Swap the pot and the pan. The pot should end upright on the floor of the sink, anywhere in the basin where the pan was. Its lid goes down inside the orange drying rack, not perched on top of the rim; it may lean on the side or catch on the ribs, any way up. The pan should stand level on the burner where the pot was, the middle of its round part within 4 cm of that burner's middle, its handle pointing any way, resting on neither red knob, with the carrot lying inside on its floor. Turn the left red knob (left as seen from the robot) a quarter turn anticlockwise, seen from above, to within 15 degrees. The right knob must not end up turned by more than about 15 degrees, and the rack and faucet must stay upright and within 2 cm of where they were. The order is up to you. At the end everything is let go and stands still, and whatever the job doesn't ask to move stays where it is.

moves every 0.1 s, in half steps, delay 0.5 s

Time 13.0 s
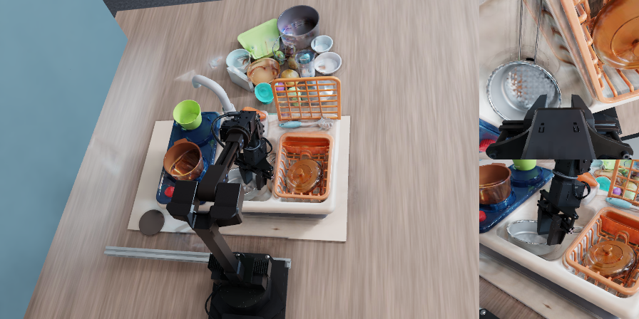C557 R455714360485592464417508555029

R501500498500500500495
R501500498499498502495
R501500498499498502495
R503484503512500499495
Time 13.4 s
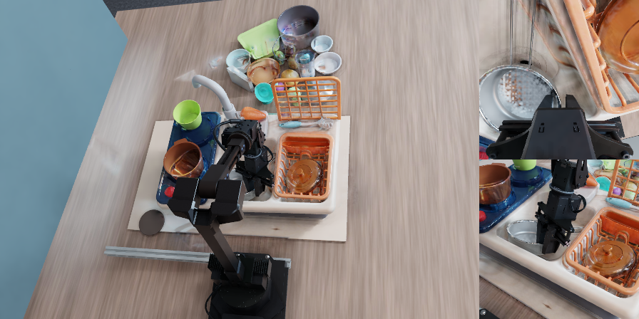C557 R455718358485592463417509556011

R503468508526500496495
R503460508533500495495
R504454511536498494495
R505456509535498496495
R505456509535498496495
R503456508536498494495
R505454509536498494495
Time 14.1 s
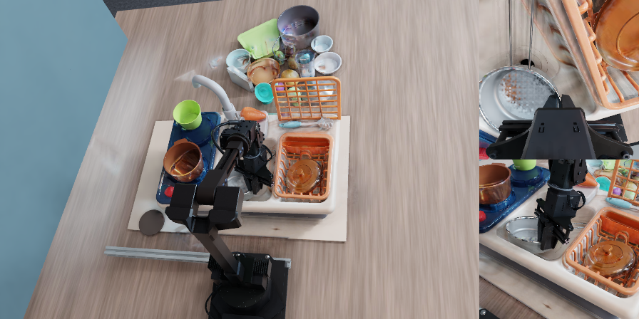C557 R455716358486594470418505557006

R505470504523498497495
R502486501510496498495
R501496503
R501494503
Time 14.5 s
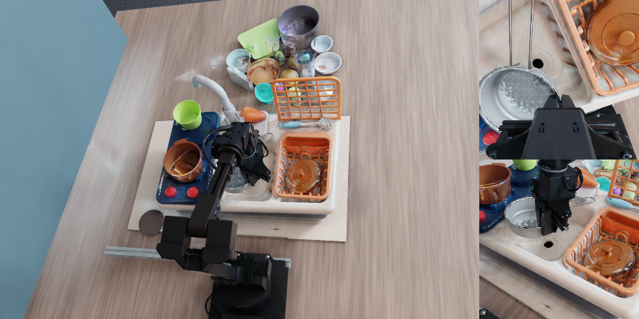C557 R455707360489599492418496557006

R502494501
R502496501
R501496503
hold
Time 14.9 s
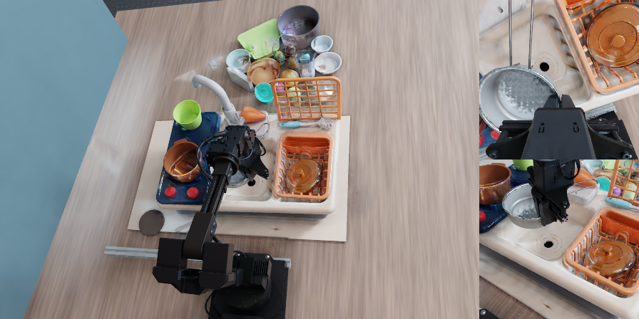C557 R456703360491600503418491557006

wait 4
R527498499502508501495
R553498500502518501495
R570498501500524500495
R572498502500524500495
R572496502502524501495
R572500500499524502495
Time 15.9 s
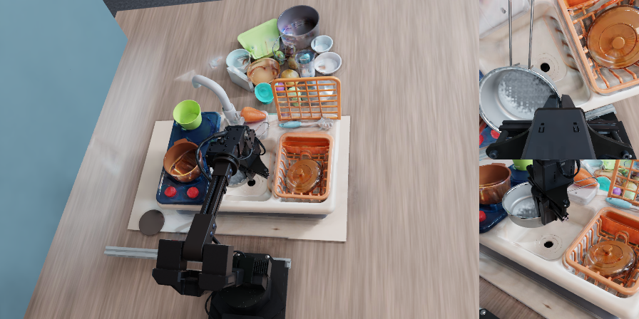C557 R456703360491600504417490555006

R572500502498524504495
R571500504498522504495
R573500504499522502495
R573502504499520502495
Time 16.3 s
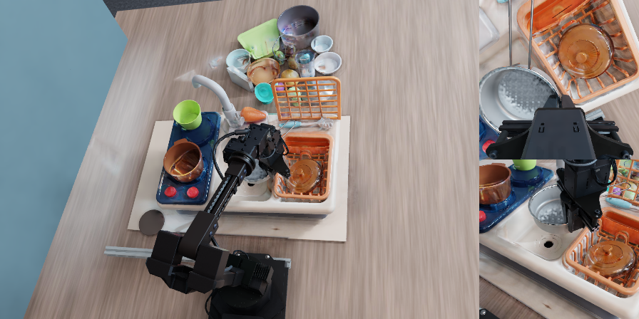C557 R467702359493600507424490565006

R572502506498516504495
R570504510498516504495
R569504512498514504495
R571504513498510504495
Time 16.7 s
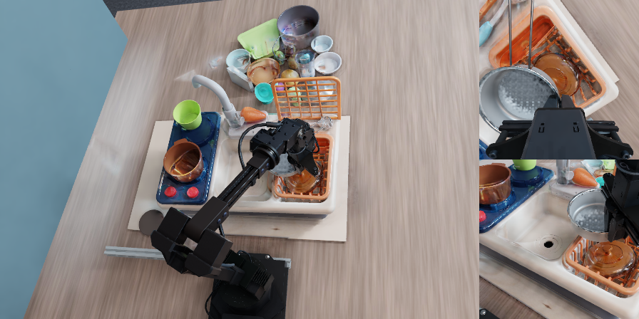C557 R484701360495599509436490577006

R570506516498508504495
R571508519498506504495
R568514520
R568520520
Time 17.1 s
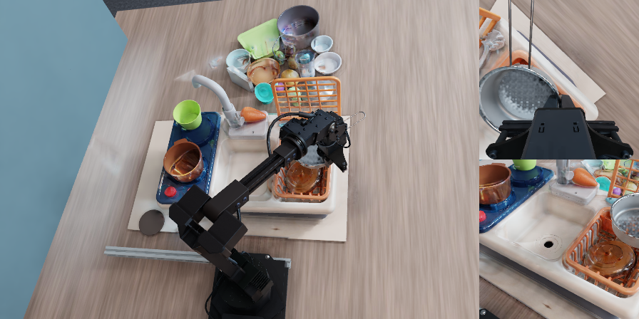C557 R496701361496599510444490582006

R556536517
R551548514
R539562511
R532570508
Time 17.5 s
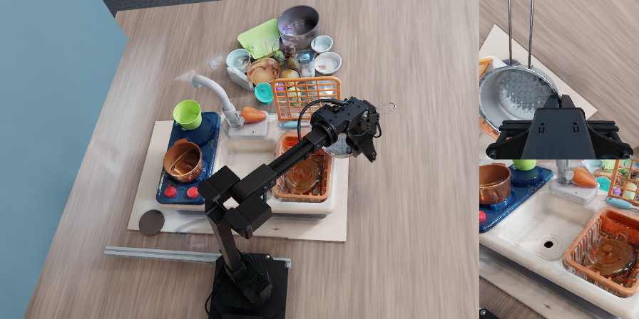C557 R512701365497599510448490585006

R517572501
R509574500
R503546499
R498546495
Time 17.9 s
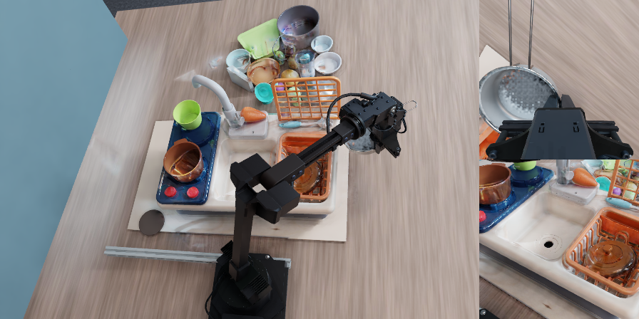C557 R523708368495600509448490585006

R500548496
R500550496
R498538495
R500530496
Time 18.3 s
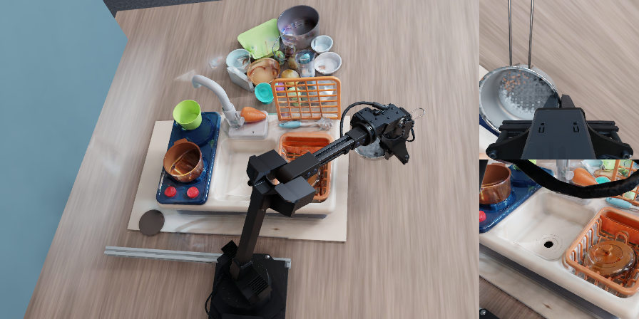C557 R527719370497599510448490585006

R500528496
R499530493
R498526495
R498524495
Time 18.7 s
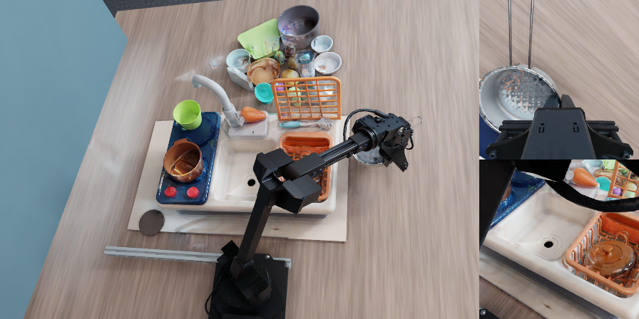C557 R527727370496599509448490585006

R500524496
R498524495
R498522495
R498516495499502502520
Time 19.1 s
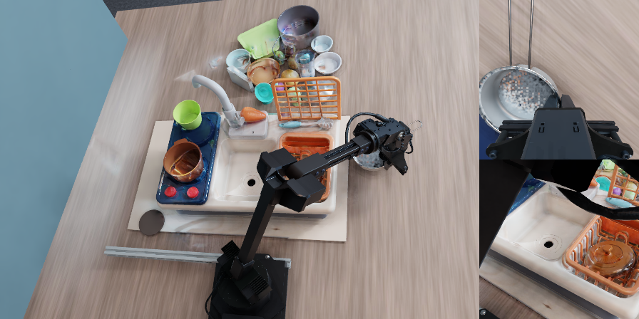C557 R527731370496599510448490585006

R500512496499502502520
R500508496498502504515
R498508495
R498508495
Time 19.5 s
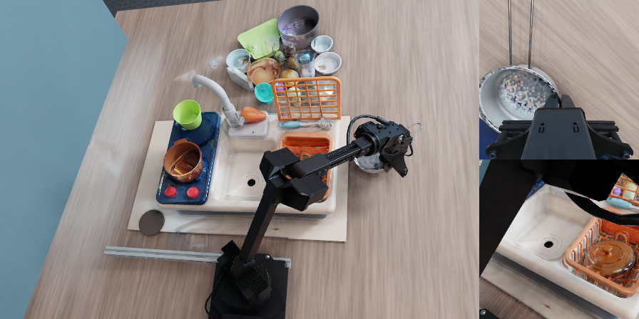C557 R527734370496599510448490585006

R498510495
R500508496
R502504496
hold
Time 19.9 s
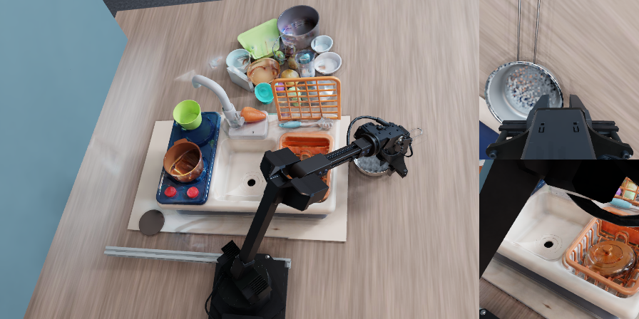C557 R527734370497599510448490585025

hold
hold
R497476501500498500500
R497450501499494497500
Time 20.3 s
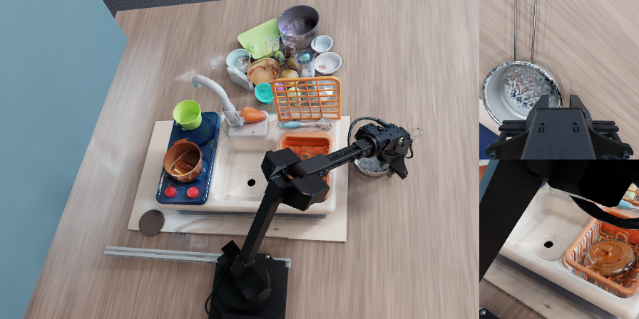C557 R527735370496599510449490585025

R499430502499492497500
R502418505501492494500
R498418505501492494500
R489420504499490493500
R480424504497488492500
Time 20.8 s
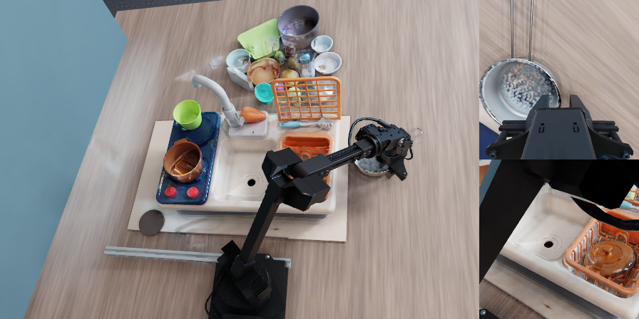C557 R526735369493599508449490585025

R469426506499488493500
R459436503499488493500
R450442499499488493500
R438458496498490495500
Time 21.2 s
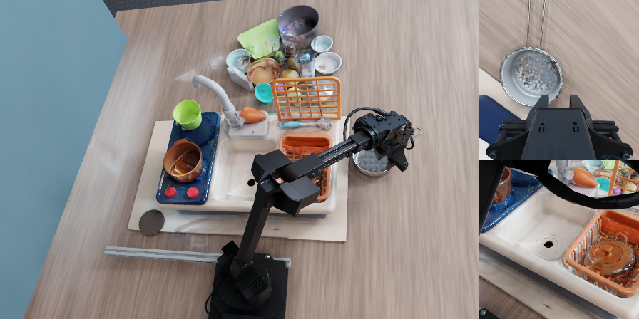C557 R525722368493599507447490584025

R434466496495490496500
R432474495495492496500
R429480496498496495500
R427482496498496495500
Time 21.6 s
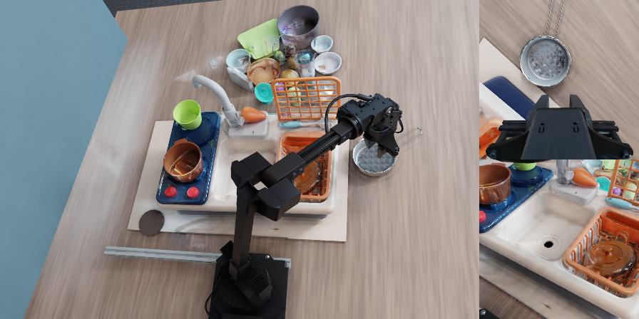C557 R520708369496600506440493580025

R429482496498496495500
R430484499500496496500
R432484500500496496500
R429484501501496494500
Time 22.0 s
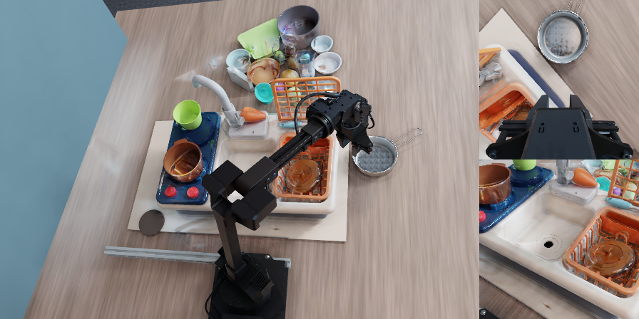C557 R506703368497600503433495574025

R429484501501496494500
R431486502498496495500
R430486503498494495500
R428488503497494497500
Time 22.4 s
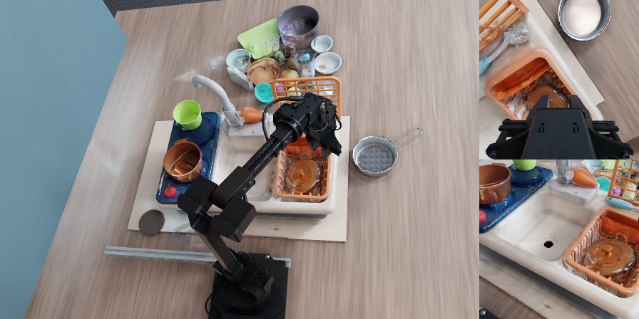C557 R492701368497600501429497570025

R428486504500496496500
R429486505500496496500
R429486505500494496500
R431488506498494495500
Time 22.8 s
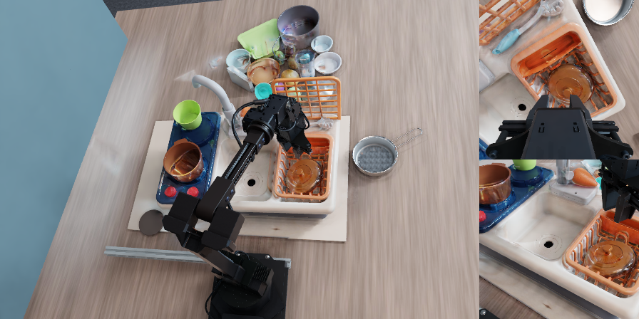C557 R478699369500600501426499567025

R431486506500496496500
R431484506500496496500
R432486509500496496500
R431486511500494496500
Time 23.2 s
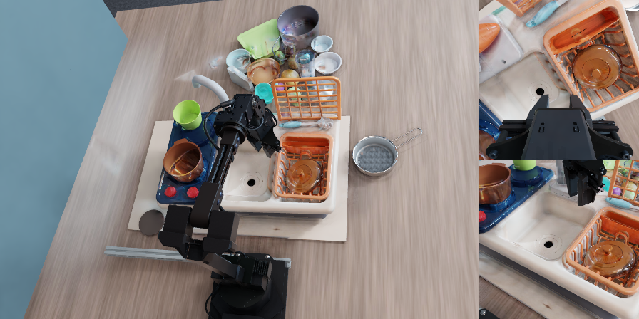C557 R463697371501600499422501563025

R431486511500494496500
R431488511500496496500
R430490510500496496500
R430490510500496496500
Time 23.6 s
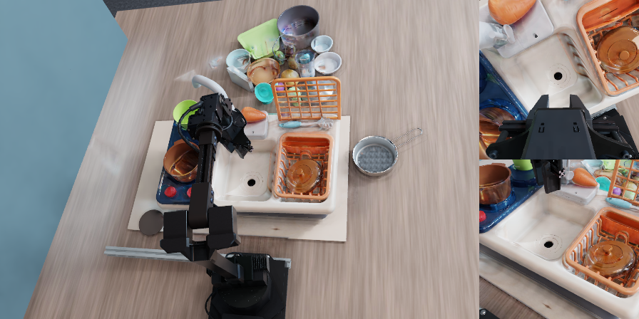C557 R449695372502600497419503559025

R430488510499496497500
R431488511499496497500
R431490511500496496500
R457492507
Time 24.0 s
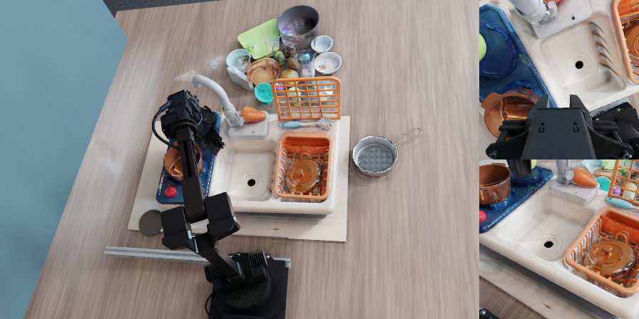C557 R435693374503600497416505554025

R461496504501500498500
R460496506501502498500
R459496503499500497500
R469498501
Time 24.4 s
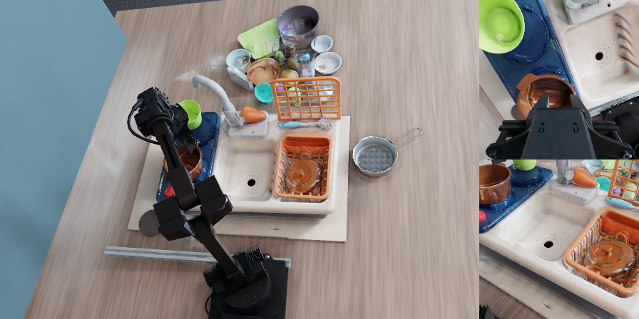C557 R422691376505600495413507550025

R480506500
R487512499
R489512500503502499500
R488514501
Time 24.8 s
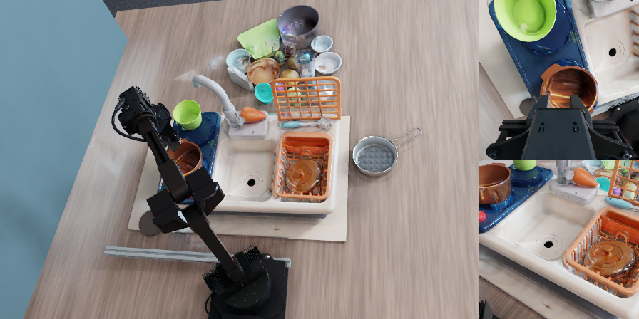C557 R414690377506600495412508547025

R489514500
R490516498
R490516498
R492510499
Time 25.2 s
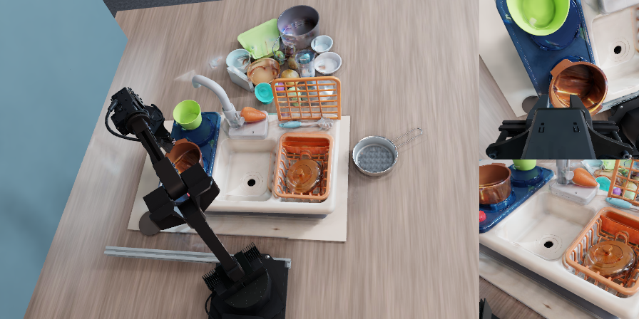C557 R411691377507600494412509546025

R495504498
R496502498
R496502498
R496502498
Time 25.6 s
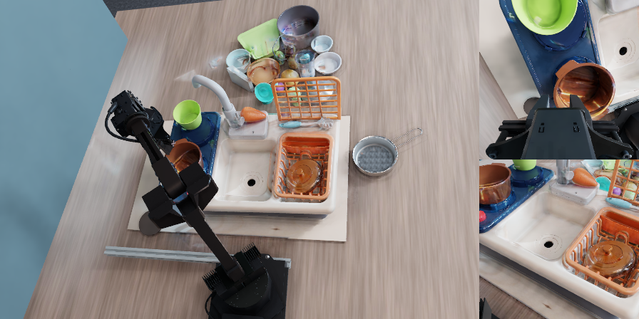C557 R409693378507600495411509545025

R496502498
hold
hold
hold
hold
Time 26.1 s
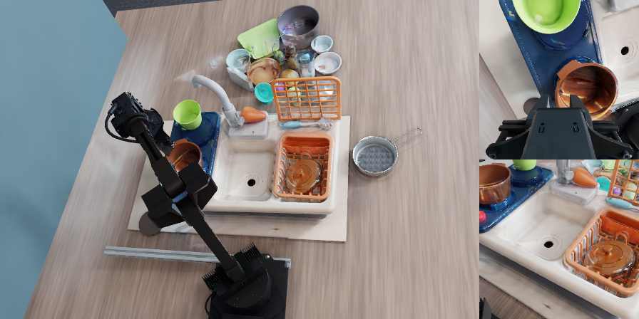C557 R409694378507600494411509546025

R502512501
R506524501
R511530500
R513532501498500499500
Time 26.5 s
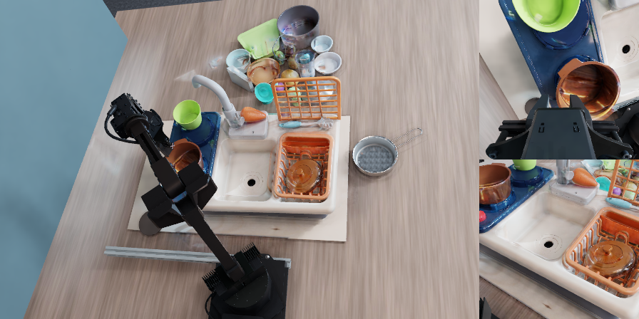C557 R409695378507600495412509547025

R510520502496500498475
R505508502496500498475
R505502502498500499488
hold
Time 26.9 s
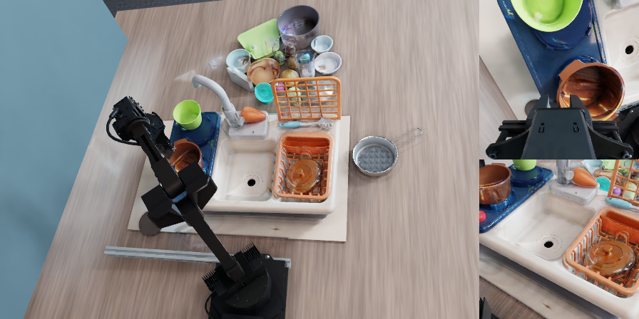C557 R409697378507600495412508547025

hold
hold
R500488500
R500472500
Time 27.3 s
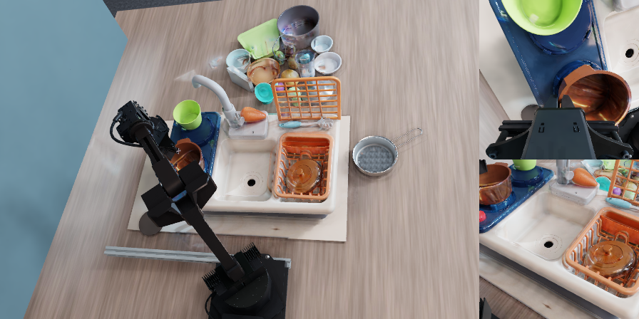C557 R410700378509600496412510546005

R502464501
R498460504
R499472502
R499486502
R502492501
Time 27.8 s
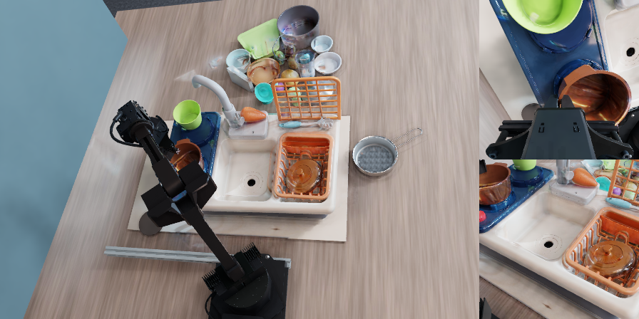C557 R410700377508599495412510547005

R502492501
R500492500
R500492500
R500496500
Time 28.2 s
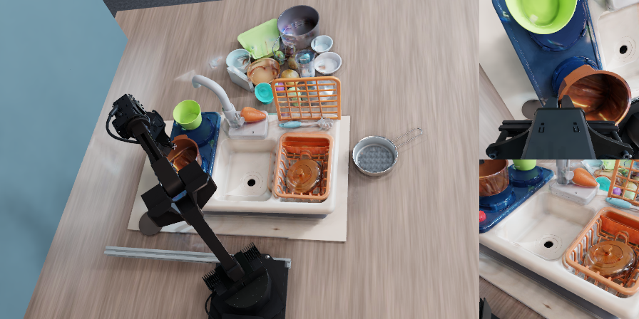C557 R410696378509599493412511547005

hold
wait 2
R527498499502510501496
R555500499500522500496
R573500498500532500496
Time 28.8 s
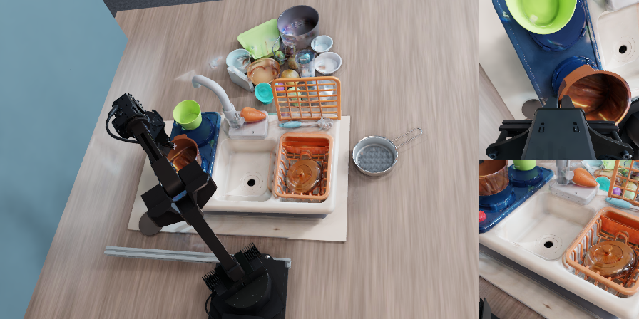C557 R410696378509599493413511547005

R576504497502536501496
R574504496502536501496
R574504496500536500496
R573504498502536501496
R573504498503536499496
R568518496503534499496
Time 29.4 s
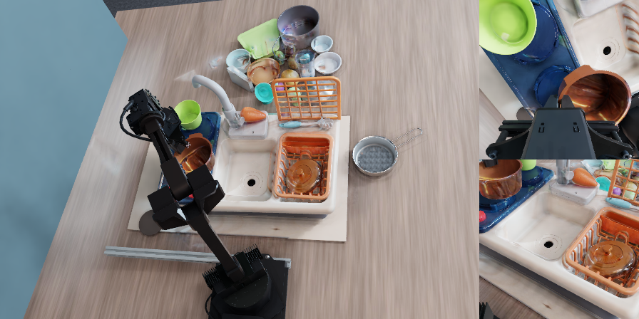C557 R420695377508599492419512558005

R563532496500532500496
R544554496500524500496
R523568497500514500496
R507546494498508499496
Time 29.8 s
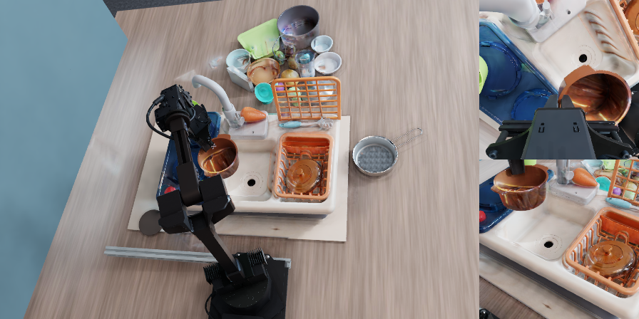C557 R435695376506599490434511574005

R503542497498506499496
R503550499
R504552495496504498496
R504534495496506498496
